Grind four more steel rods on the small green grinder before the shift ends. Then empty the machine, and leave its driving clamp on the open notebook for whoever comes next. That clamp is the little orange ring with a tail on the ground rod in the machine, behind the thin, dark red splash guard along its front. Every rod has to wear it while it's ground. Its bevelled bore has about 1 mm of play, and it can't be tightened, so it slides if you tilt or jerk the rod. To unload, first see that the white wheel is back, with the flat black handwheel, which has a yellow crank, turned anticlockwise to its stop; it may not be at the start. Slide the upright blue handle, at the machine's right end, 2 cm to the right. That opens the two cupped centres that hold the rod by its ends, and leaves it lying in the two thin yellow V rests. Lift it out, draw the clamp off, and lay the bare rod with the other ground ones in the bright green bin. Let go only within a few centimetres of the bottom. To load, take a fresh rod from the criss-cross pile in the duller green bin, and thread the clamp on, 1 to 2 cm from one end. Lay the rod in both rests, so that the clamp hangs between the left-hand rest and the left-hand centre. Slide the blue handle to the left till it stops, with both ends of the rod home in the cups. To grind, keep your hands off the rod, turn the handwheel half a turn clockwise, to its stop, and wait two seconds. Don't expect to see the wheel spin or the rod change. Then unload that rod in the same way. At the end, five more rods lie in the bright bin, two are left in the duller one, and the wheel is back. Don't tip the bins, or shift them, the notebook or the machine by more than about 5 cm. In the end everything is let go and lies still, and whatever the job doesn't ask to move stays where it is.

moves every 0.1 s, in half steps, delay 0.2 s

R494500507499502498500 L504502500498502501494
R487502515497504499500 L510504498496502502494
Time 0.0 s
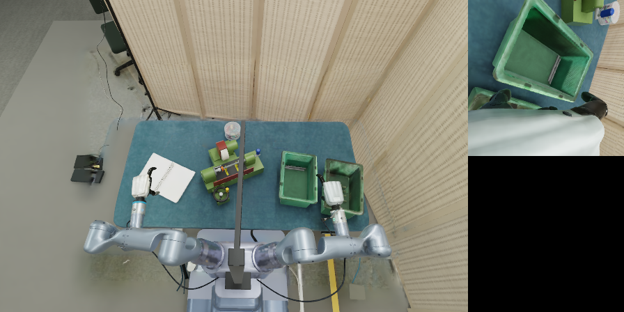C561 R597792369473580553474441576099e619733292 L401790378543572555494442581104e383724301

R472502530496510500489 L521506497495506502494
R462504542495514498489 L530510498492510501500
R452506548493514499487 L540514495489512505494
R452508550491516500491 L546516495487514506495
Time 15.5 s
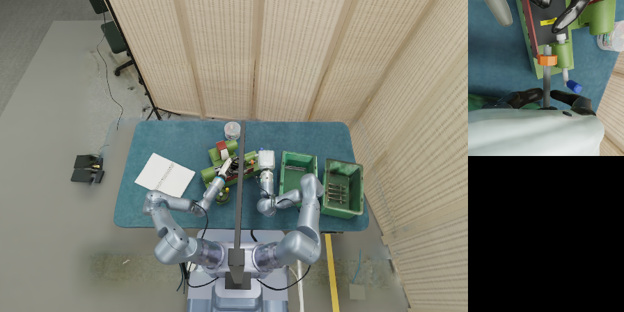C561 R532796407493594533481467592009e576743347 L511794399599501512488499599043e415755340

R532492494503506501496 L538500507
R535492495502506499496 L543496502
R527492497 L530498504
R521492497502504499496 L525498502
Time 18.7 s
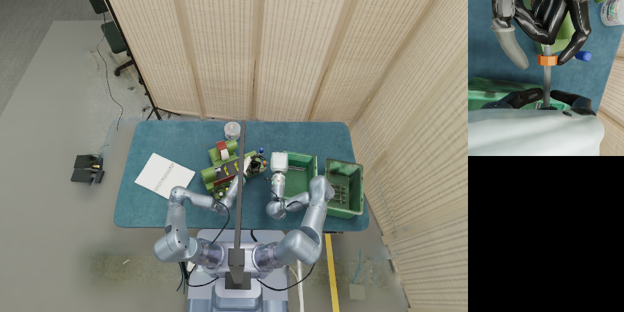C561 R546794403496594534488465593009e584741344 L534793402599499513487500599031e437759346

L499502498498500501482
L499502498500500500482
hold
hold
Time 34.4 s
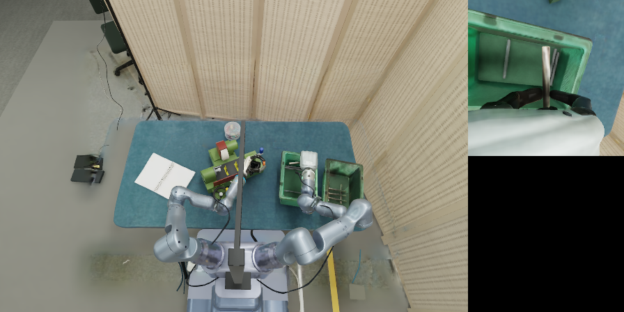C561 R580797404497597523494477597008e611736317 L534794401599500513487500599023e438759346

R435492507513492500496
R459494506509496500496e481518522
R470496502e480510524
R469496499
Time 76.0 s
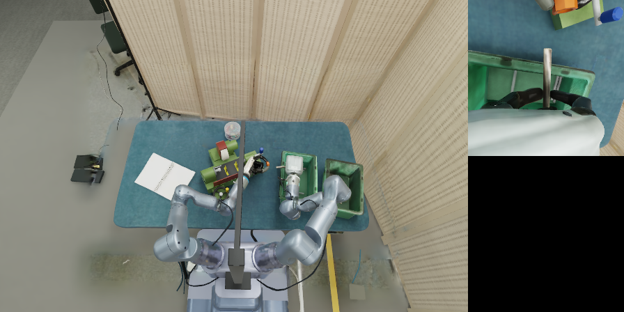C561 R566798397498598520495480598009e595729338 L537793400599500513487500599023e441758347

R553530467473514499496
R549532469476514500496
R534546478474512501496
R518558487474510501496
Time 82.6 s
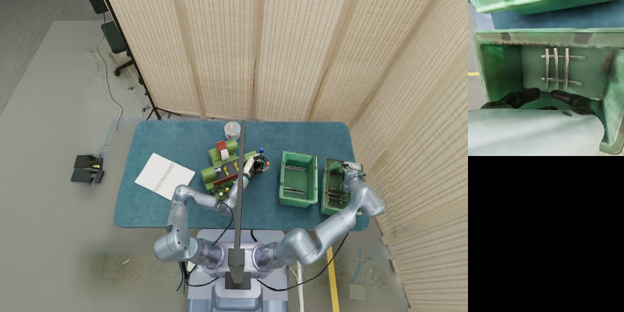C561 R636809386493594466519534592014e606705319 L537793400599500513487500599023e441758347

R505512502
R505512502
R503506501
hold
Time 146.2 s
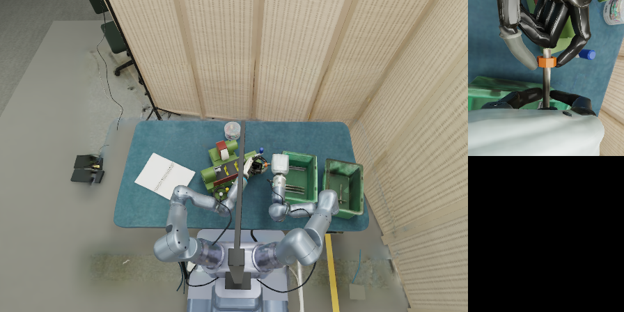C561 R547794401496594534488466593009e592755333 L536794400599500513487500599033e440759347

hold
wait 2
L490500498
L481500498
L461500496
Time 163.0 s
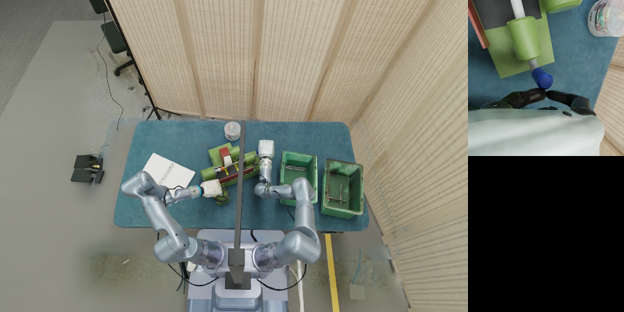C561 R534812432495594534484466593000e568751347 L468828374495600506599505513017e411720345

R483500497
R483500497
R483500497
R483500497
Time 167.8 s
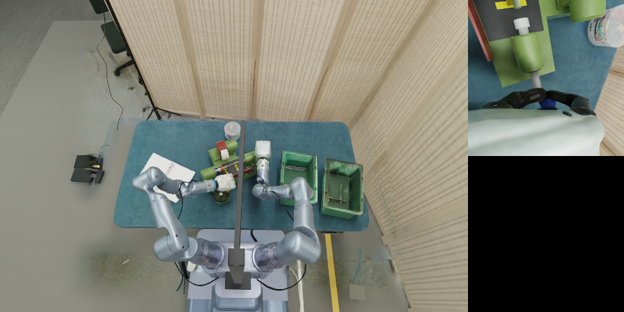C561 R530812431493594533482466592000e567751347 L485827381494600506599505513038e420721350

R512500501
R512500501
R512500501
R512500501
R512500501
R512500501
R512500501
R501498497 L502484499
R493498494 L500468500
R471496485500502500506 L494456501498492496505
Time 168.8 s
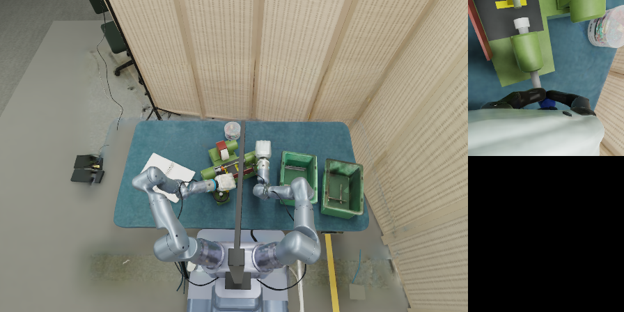C561 R530812431493594533481466592000e567751347 L485825381494600506599505513038e419719350

R448494477500498500506 L486452498493486494505
R430496472499490503509 L477468493489476490505
R433498473499484503507 L468484493489470490505
R436498474500482500512 L466492487485466487505
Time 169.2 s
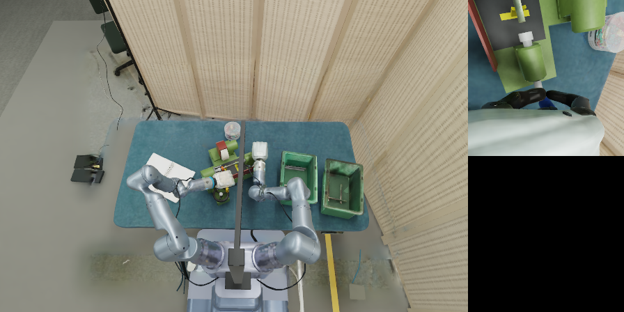C561 R526811428495594534482466592000e564752347 L484818380496600503598503518039e418713348

R433498473500478500512 L468492493485466487505
R432502472500480500513 L465492492485468487506
R435502473500482500510 L465492492485468487505
R432508472500488500507 L466492493485468487505
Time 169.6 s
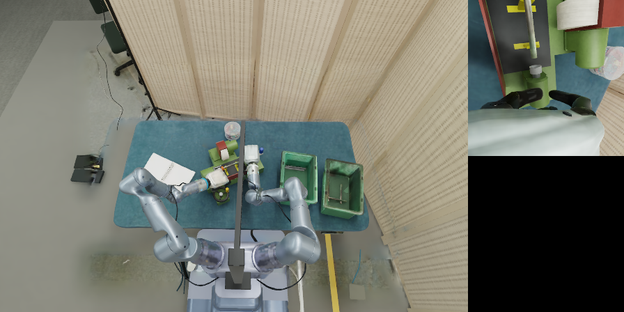C561 R512811423490594532470466589011e560752347 L477814378507599492591497542041e412711344

R435512473500494500500 L468492493485468487505
R435516473 L467490491488468488506
R444516477 L470492492489470490505
R461512482 L479496497492480493505
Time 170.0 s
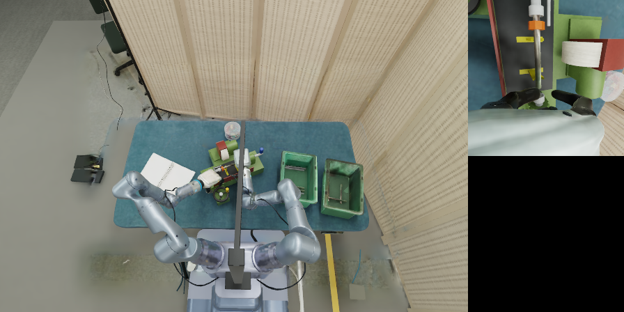C561 R501813418488594532464466587016e555754347 L472813377517597485580495560042e407711341

R475516487 L480496496492482493505
R481522493 L478496495492480493505
R478524490 L480496496493480494505
R481518491 L486496498494486496500
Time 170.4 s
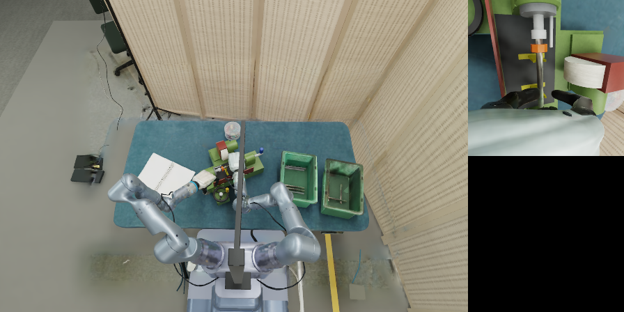C561 R493817415488594532465466587016e547758344 L467811375528594482567494574044e404710338

R489514494 L488498497496490495500
R492514497e485496500 L488500499497492497500
R492514497e484494499 L490500498497492497500
R494514496 L490498498497492497500
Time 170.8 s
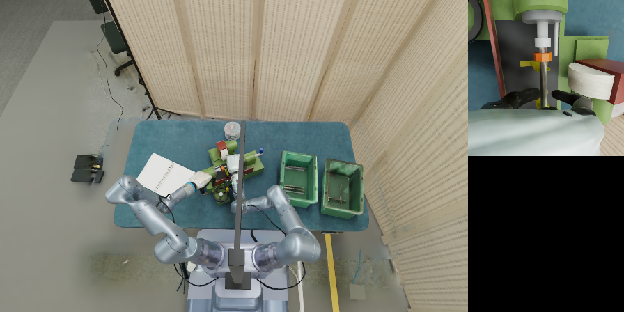C561 R491820414488594532465466587016e544760343 L464811374533593481560495580045e403709336

R494516496 L490498498497492497500
R494514496 L491498500497492497500
R494508496 L496500500
R495504498
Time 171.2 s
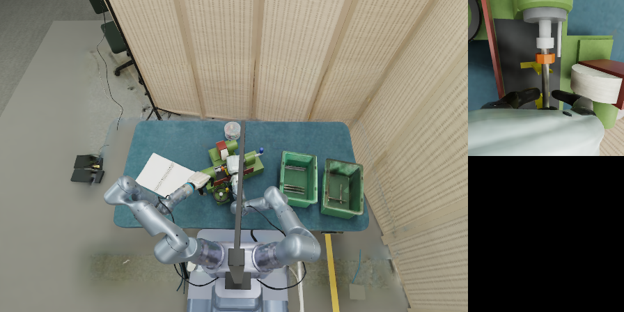C561 R491823414488594532465466587016e542761342 L463810374535591480555496583045e402708335

R495502498
R494502496
R494500496
R495500498
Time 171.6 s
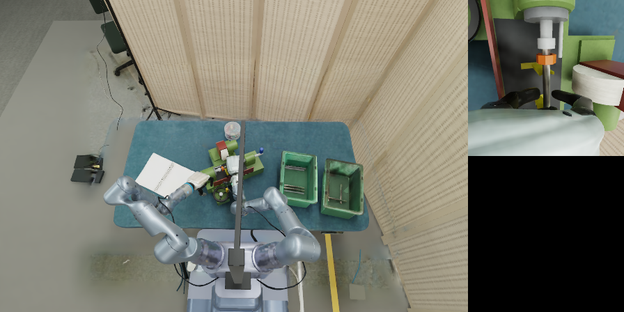C561 R491824414488594532464466587016e542761342 L462810374536591480554496584045e402708335

R497500497
hold
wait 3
R500500500500500500480
R500500500500500500480
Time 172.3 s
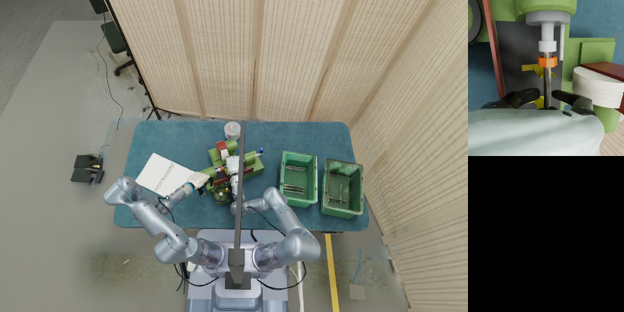C561 R490824413488594531464466587016e542761341 L462810374536591481554496584045e402708335

hold
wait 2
R506500504 L509496505499498494500
R514500507 L518492510499494487500
R514494507 L532488516495490480500
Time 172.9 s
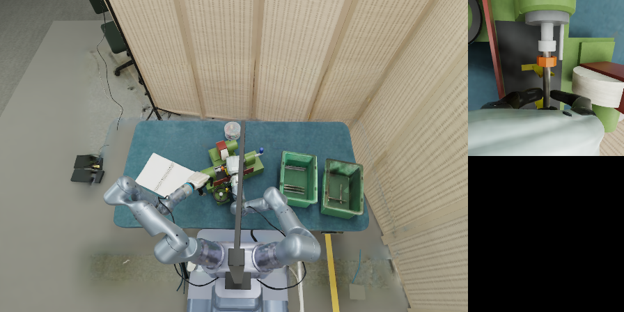C561 R490824414487594532464466587009e542761342 L462810374537591480554496584045e402709335

R509488505 L545486521494486472500
R505474502 L548484524493484470500
R506460504 L546484523492484468500
R509442509 L541484523494486472500
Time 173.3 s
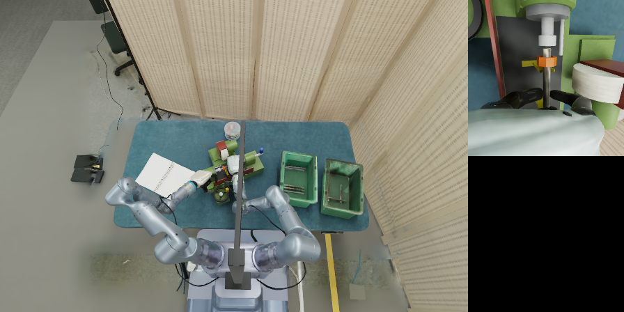C561 R492822414487594531463467587009e544759343 L470807377554582481545491589045e401713336

R513430509e518442529 L538488520494486476500
R513436509e515446524 L532490516495488480500
R523440512 L529490515495490480500
R529438511 L532488518495488478500
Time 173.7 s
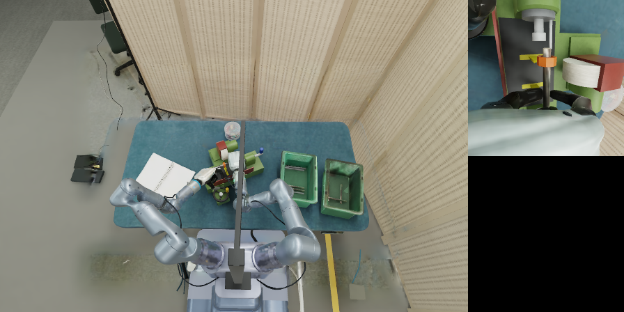C561 R494811414487594531464467587009e548751348 L479804381571569483533488594045e401719337

R533440514 L530490517495490480500
R543462502501506502496 L534488517496488476500
R556476492501508502496 L541486523494484472500
R567486487502510499496 L546484523492482468500
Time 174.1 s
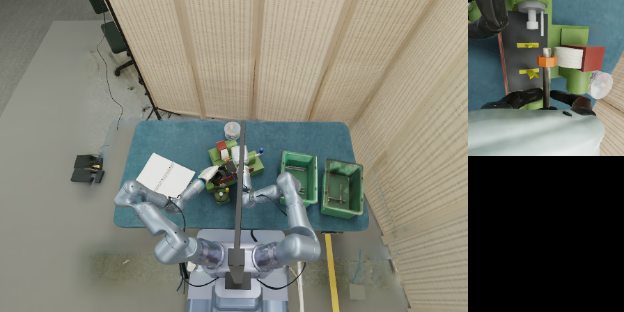C561 R499800416487594531464466587009e554743351 L486802384582556487524488596045e402726338

R567488487502512499496 L544482524492482468500
R563490484500512500496 L539484522493484470500
R563490484503510501496 L534484522493484470500
R565492484503510501496 L534484522492484468500
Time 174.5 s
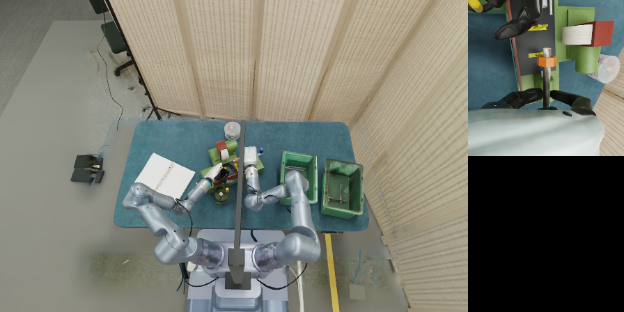C561 R511798412489594532470467589009e561741351 L495799389594535495509490599045e405736340

R566490485502510499496 L539484522492482468500
R564488486502510499496 L546484523493484470500
R565490484502512499496 L552484523493484470500
R565492484500512500496 L559488519495490480500
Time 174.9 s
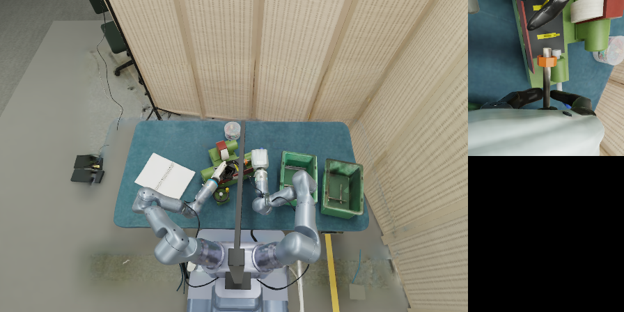C561 R524797408491594533476466591009e569740350 L503795393599513506495495600045e409747340

R563490484500510500496 L566494514497494488500
R539492493502506499496 L539496509
R531494495502504499496 L535498504
R532494492503504501496 L537500509
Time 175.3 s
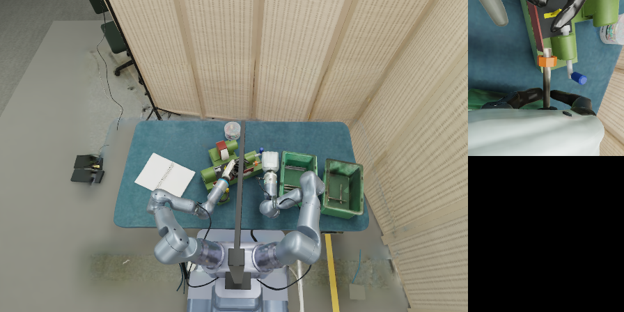C561 R536796405494594533482467593009e575739348 L514793396599500512488500599046e419756342

R538494492502506499496 L544496504
R528494494502504499496 L531498506
R521492497503504501496 L525500506
R518494496 L521500503
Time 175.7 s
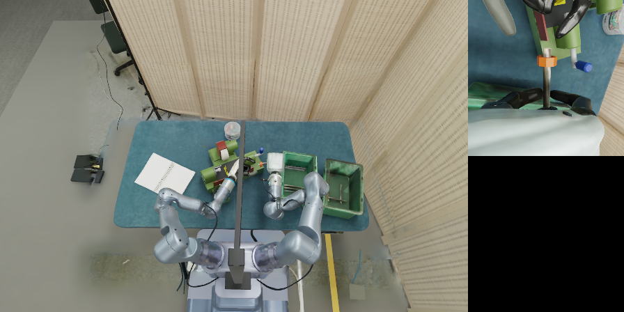C561 R542795403495594533485466593009e579738347 L522793397599500513487500599046e425758343

R514496498500504500496e516506493 L519498502
R514496498e516506491 L517498503
R510496498 L515500504
R513496499 L514500502
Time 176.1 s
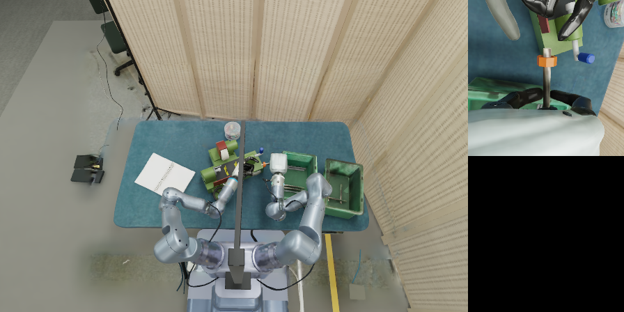C561 R546795402496594533487467593009e581739346 L526793398599500513487500599046e429759344

R513496499502502499496 L514498502
R506496499 L508498503
R503496501 L503498503
hold
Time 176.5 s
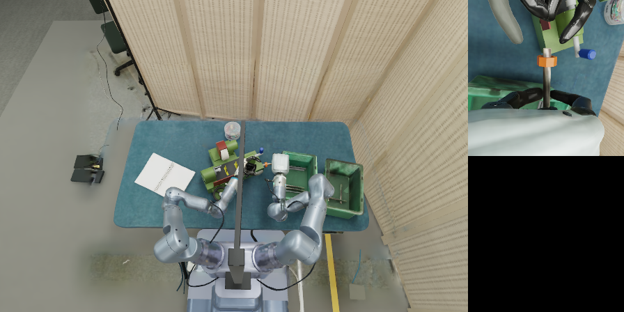C561 R548795401496594533488466593009e583739345 L528793398599500513487500599046e432759345

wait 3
L512500503500500500495
L521502503500500500495
L523500503
L517500503
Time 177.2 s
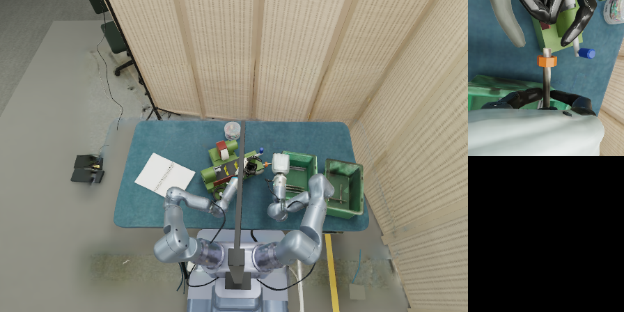C561 R548794401496594534488466593009e583739345 L530793399599500513487500599046e434759345

L514500502
L514502502
L514500502
L514500502e518488510
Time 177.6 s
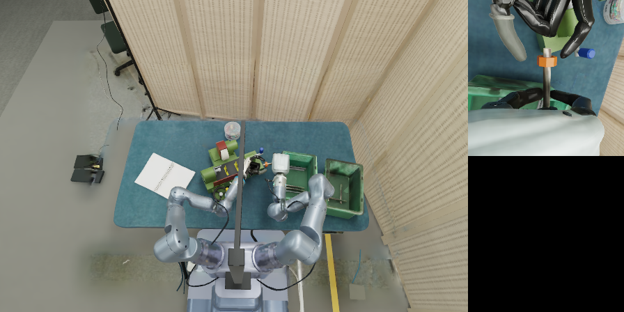C561 R548794401496594534488466593008e583739345 L533794400599500513487500599046e437760346

L511500500e516486510
L504502498501502502460
L498502501501500502460
L500502500501500502482
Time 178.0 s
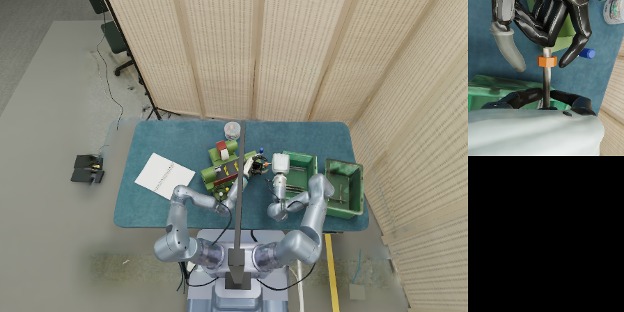C561 R548794401496594534488466593009e583739345 L536793400599499513487500599034e440759347

L500500500500500500482
L499502498500500500482
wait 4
R507500501
R512500501
R523500503
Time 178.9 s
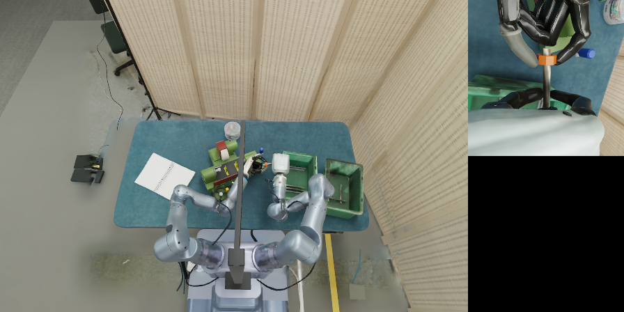C561 R548794401496594534488466593009e584738345 L536793400599500513487500599023e440758347

R530500504
R542506501494504501496
R546512495487506501496
R551520488480508500496
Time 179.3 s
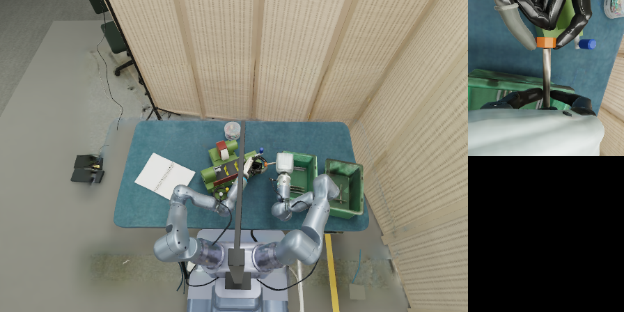C561 R554794402496594533489466594009e588736343 L536794400599500513487500599023e440758347

R555524486478510499496
R557526485476510500496
R557528485476510500496
R557528485475512498496
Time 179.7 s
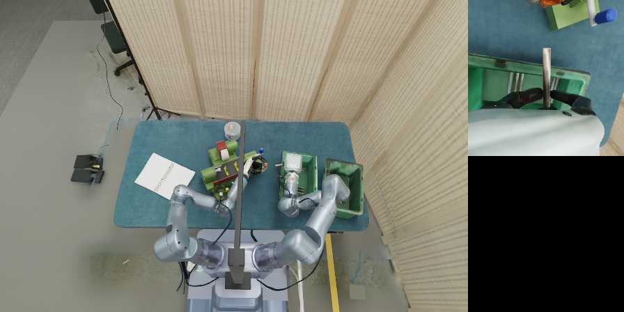C561 R565798400498598521495479598009e594728339 L536794400599500513487500599023e440758347

R557526485475512498496
R550530488477512502496
R543536489477510502496
R523550492481508502496
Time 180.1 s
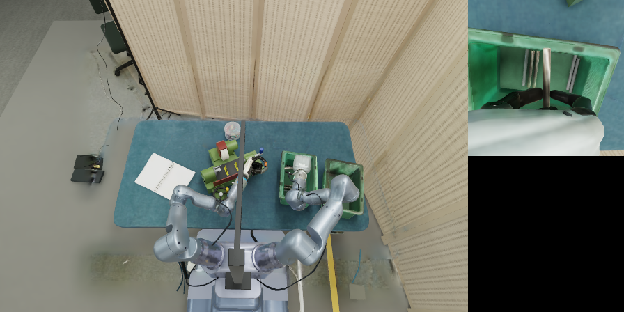C561 R577804398501600503504497600009e598721336 L536794400599500513487500599023e440758347

R506560495486508502496
R495570494484508503496
R494568496484508503496
R494568496488506503496
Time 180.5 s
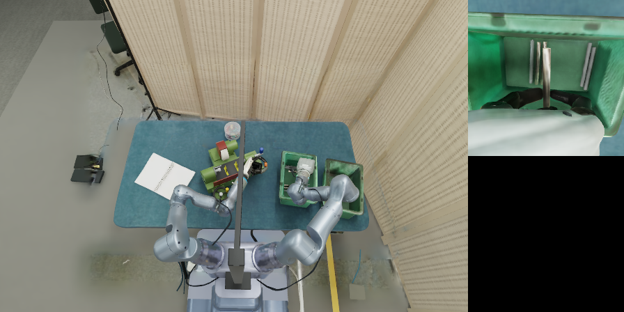C561 R583814397500600491511509599009e597722336 L536794400599500513487500599023e440758347

R494570496490504502496
R496570495492502501496
R496566495
R496542495
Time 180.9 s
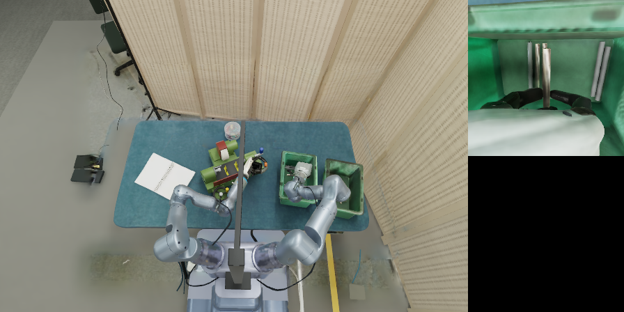C561 R583826397498599484515516598009e594730339 L536794400599500513487500599023e440758347

R496536495
R497536499
R495540494
R497530497
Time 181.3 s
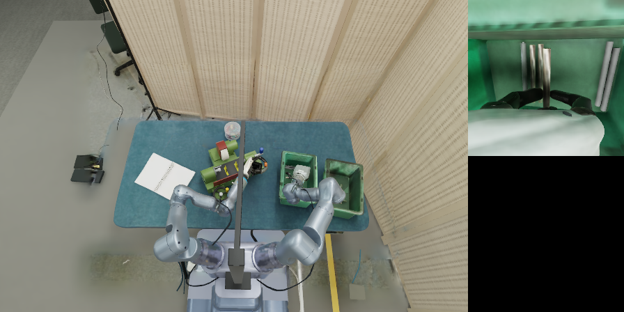C561 R583836397498598483516517597009e592738340 L536794400599500513487500599023e440758347

R497524497
R497520497
R497520497
R497518497
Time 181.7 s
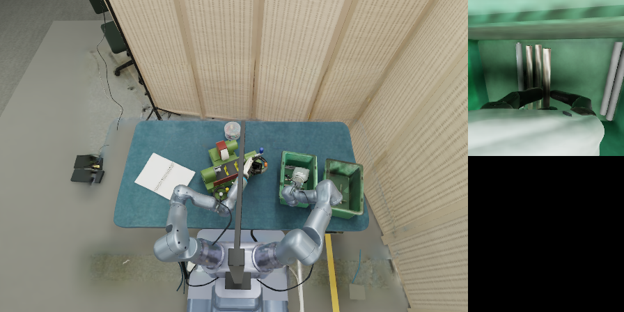C561 R582842397498598482515518597009e590743339 L536794400599500513487500599023e440758347

R497518497
R497518497
R497512497
R497506497
